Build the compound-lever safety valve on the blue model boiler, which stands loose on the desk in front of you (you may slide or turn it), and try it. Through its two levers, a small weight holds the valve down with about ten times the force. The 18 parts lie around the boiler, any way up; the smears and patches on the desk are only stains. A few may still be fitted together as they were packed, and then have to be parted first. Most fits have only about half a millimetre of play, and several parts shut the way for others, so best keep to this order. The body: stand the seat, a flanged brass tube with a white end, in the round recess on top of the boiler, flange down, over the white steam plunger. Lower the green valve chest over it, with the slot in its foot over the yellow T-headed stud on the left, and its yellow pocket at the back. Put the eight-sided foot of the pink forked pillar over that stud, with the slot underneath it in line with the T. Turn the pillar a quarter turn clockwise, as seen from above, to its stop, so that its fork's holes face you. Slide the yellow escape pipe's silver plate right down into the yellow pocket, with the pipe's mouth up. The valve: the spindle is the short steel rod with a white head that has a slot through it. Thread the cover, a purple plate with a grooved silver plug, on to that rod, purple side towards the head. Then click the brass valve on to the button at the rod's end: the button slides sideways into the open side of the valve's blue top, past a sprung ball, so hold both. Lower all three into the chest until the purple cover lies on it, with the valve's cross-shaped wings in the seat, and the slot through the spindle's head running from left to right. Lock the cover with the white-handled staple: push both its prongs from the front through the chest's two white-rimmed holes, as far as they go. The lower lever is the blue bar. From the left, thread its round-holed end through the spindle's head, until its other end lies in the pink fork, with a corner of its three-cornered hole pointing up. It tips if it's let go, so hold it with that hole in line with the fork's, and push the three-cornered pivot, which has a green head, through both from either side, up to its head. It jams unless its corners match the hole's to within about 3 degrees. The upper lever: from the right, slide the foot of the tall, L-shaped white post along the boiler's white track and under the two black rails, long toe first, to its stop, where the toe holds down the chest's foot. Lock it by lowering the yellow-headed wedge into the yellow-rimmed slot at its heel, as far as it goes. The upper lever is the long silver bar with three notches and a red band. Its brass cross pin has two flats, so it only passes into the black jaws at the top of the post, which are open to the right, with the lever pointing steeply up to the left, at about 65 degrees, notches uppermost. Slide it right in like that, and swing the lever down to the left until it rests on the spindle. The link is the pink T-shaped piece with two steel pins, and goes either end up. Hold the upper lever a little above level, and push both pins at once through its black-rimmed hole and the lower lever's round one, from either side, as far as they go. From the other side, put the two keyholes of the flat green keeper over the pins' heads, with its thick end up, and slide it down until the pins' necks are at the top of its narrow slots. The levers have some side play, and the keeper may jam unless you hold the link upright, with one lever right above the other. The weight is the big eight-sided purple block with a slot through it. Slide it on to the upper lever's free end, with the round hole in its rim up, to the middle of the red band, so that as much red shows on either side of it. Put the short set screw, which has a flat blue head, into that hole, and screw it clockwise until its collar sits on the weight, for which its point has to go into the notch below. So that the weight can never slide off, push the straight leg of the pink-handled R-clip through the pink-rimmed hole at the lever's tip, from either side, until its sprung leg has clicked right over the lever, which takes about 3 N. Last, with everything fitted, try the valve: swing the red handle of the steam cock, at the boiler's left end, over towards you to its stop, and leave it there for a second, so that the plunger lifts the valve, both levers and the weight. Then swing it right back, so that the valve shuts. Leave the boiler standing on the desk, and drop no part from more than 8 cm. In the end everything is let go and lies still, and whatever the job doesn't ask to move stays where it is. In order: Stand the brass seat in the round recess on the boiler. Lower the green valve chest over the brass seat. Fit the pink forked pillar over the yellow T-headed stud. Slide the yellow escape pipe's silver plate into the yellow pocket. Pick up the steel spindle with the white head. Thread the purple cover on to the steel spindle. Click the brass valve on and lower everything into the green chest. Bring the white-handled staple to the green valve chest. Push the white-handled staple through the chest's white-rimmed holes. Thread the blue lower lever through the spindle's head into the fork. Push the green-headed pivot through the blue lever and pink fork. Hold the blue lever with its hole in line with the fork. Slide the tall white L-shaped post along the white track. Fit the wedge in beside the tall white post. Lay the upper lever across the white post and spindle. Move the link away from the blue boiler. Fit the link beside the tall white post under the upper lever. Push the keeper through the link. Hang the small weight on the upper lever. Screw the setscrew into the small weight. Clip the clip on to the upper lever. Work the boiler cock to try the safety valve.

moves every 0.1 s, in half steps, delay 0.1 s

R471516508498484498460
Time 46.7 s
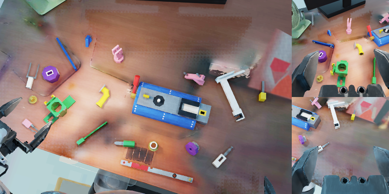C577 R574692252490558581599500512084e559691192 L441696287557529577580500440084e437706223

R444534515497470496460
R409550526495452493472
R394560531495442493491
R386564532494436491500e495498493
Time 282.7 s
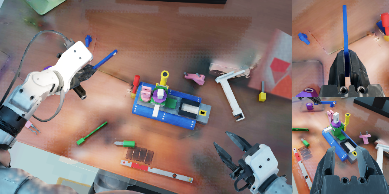C577 R541695272440534572577500564032e573648208 L469720318558570541560497420006e424678260

L517486474503574504496
L519486472503576504496
L517486472503576504496
L515488473503574504496
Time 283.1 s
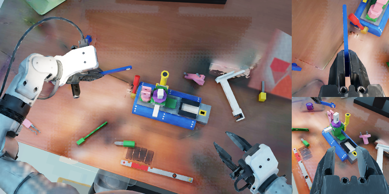C577 R541695272440534572577500564032e573648208 L474717314570570516523499403006e427677265

L510490478503564504496
L506492480503556504496
L498496488501532504496
L493500495500512502496
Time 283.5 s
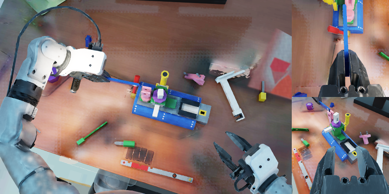C577 R541695272440534572577500564032e573648208 L479715309570570486480501402006e435678272

L492500500
L496498503
L494498503
L496498503
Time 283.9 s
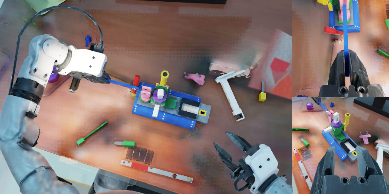C577 R541695272440534572577500564032e573648208 L479715308568571482473501404006e437678273

L496498503
L496498503
L496498503
L498498502
L498498502
L498498502
hold
L498496502
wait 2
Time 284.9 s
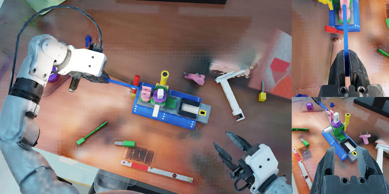C577 R541695272440534572577500564032e573648208 L478715308568571482474501404006e437679273

L502500500497500494496
L506502499495500493496
L510502498494500489496
L507502497497500493496
L507500497499500494496
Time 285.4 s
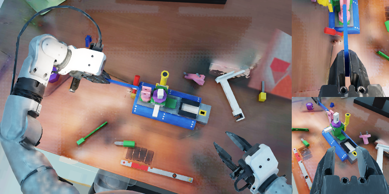C577 R541695272440534572577500564032e573648208 L479715308571568480474499404006e438679274

L507498497
L508498498e496490503
L504498499e498488502
hold
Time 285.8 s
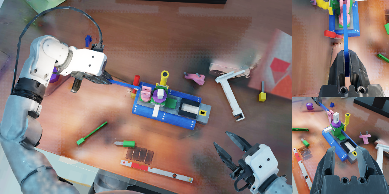C577 R541695272440534572577500564032e573648208 L480715308572567480473499404006e438679273

hold
hold
hold
hold
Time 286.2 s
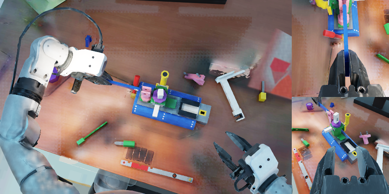C577 R541695272440534572577500564032e573648208 L480715307572567479474499404006e437679274

L504498501498500498496
L506500501
L508502498
L511502496
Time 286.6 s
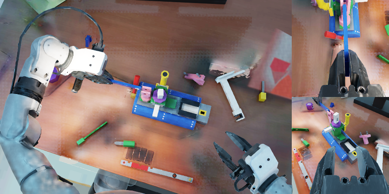C577 R541695272440534572577500564032e573648208 L481715308572566480474499404006e438678274

L511502496
L509502496
L511502496
L513502495
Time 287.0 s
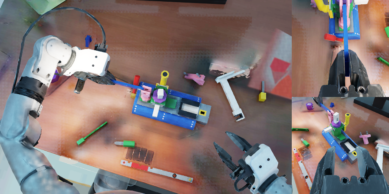C577 R541695272440534572577500564032e573648208 L482715307572566479473499404006e438678274

L509504496e501488504
L509504496e501486504
L511502494
L511504492
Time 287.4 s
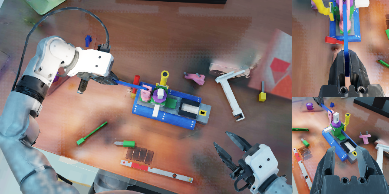C577 R541695272440534572577500564032e573648208 L484715307572566479474499404006e438677274

L509500496
L510500498
L512500498
L512500498
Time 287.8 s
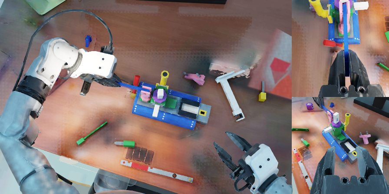C577 R541695272440534572577500564032e573648208 L486715306572566479473498404006e438677274

L512500498
L512500498
L514500497
L514500497
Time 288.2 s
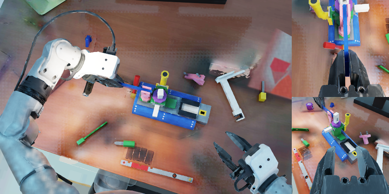C577 R541695272440534572577500564032e573648208 L487715306572566479474498404006e438677274

L514500497
L510500498
L506498499
hold
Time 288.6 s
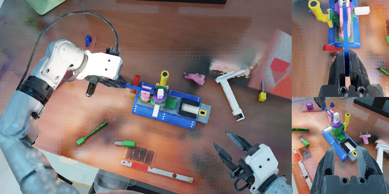C577 R541695272440534572577500564032e573648208 L489715305572566479474498404006e438677274

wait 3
L506500501498502500496
L509500502
L509500502496502503496
L504504499
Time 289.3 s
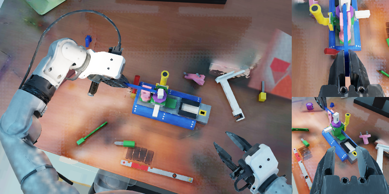C577 R541695272440534572577500564032e573648208 L490715306572566478473498404006e439677275

L506504499
L506504499
L509502496
L507502497
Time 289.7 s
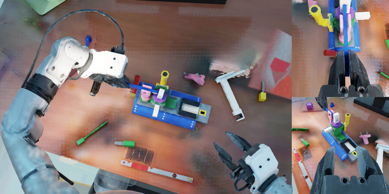C577 R541695272440534572577500564032e573648208 L491715305571566477473496404006e440677276

L510502498
L510502498
L512500498
L510500498
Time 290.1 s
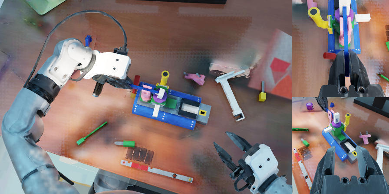C577 R541695272440534572577500564032e573648208 L493715305571566477473496404006e440677276

L510500498
L512500498
L514500497
L512500498
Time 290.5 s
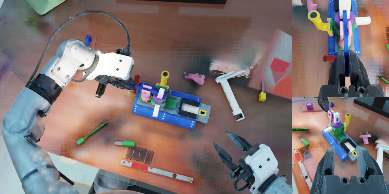C577 R541695272440534572577500564032e573648208 L495715304571566477473496404006e440677276

L512500498
L511500496
L511500496
L511500496
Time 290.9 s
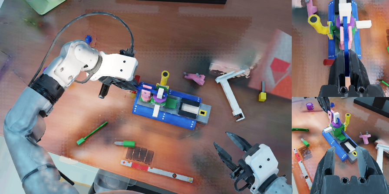C577 R541695272440534572577500564032e573648208 L496715304571566477472496404006e441677276

L508500498
L506500499
hold
Le500490502
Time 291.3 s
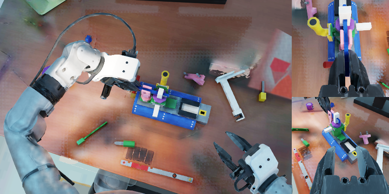C577 R541695272440534572577500564032e573648208 L497715303571567477472496404006e441677276

Le500490502
hold
L498502500
L496500503
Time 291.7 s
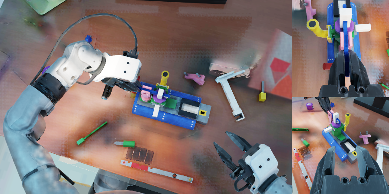C577 R541695272440534572577500564032e573648208 L498715303571567476472496404006e441676277

L496500503
hold
hold
L498500502500500500521
L498500502500500500521
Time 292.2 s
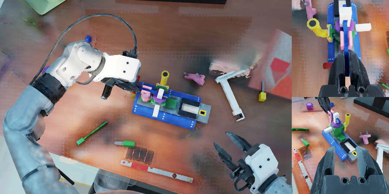C577 R541695272440534572577500564032e573648208 L498715303571566476472496404006e441676277

L498500502500500500515
hold
hold
hold
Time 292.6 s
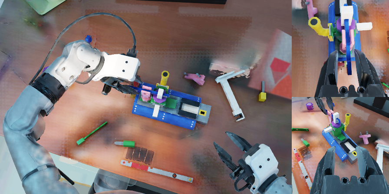C577 R541695272440534572577500564032e573648208 L498715304571566477472496404025e441675277

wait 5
L482484503
L465468509
L465464501512516498515
L476468490523534493515
L486482478533552493508
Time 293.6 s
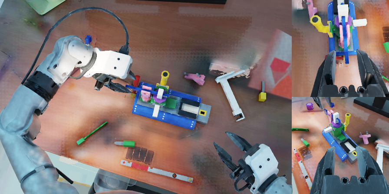C577 R541695272440534572577500564032e573648208 L493711304570567475467499406035e440673276

L489490474539560492500
L492498471543564492500
L496502470543566492500
L496508468543566492500
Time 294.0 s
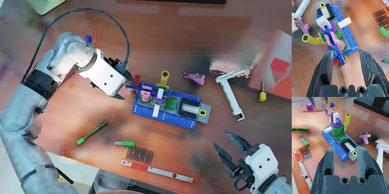C577 R541695272440534572577500564032e573648208 L492709299563570467436522426040e440674277

L494512469542566494500
L496514468542566494500
L496516468542566494500e509492506
L494516471541566492500e507488507
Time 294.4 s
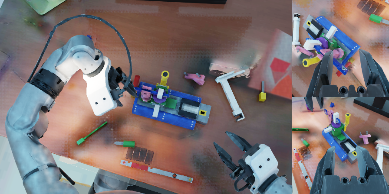C577 R541695272440534572577500564032e573648208 L491710294552577462415540465040e443675278

L493520465540568494500
L493524465540566494500
L495522464540568494500
L498522468541568492500
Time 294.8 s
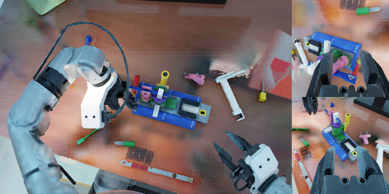C577 R541695272440534572577500564032e573648208 L490713289540584464412547511040e444673279

L498524468539568492500
L496524468541566492500e500510498
L498524470541566492500e499512496
L494528471542568494500
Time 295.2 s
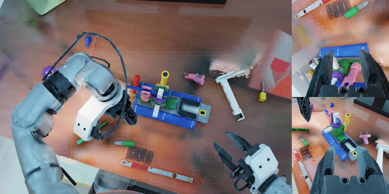C577 R541695272440534572577500564032e573648208 L490716284532590471429543555040e445676278

L496530468540568494500
L496528470542568494500
L497528472544566494500
L493536477546566495500
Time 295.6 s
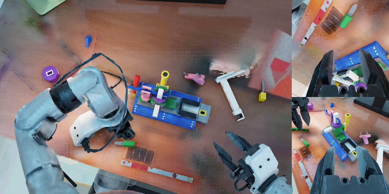C577 R541695272440534572577500564032e573648208 L490721278527594481461528587040e445680277

L497542476544566494500
L496540480540558494500
L497536484536550495500
L498522492522530498500
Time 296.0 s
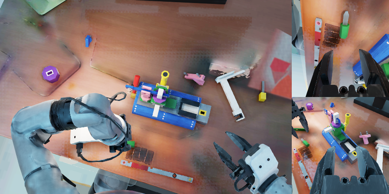C577 R541695272440534572577500564032e573648208 L490726274527596493494509599040e443681276

L497512496510514500500
L497508494
L497506493
L497506493
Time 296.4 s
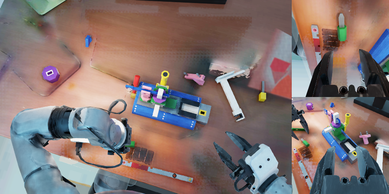C577 R541695272440534572577500564032e573648208 L490728273528596500507499600040e442683275

L497506493
L496506491
L497506493
L497506493
L496506491
L497506493
L497506493
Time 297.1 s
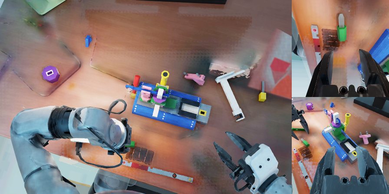C577 R541695272440534572577500564032e573648208 L490728274528596500506498600040e442683275

L496506491
L497506493
L497506493
L497506493
L497506493
L497506493
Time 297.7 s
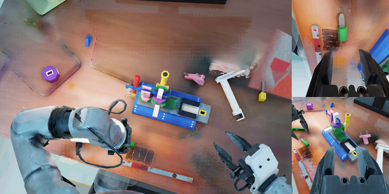C577 R541695272440534572577500564032e573648208 L490728273528596499507499600040e442683275

L497506493
L497506493
L497506493
L497506493
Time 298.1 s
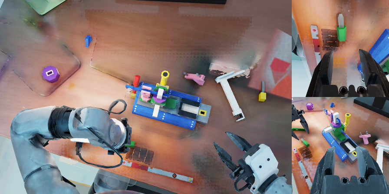C577 R541695272440534572577500564032e573648208 L490728274528596500506498600040e442683275

L497506493
L497506493
L497506493
L497506493
L497506493
L497506493
L497506493
L497506493
L498514492
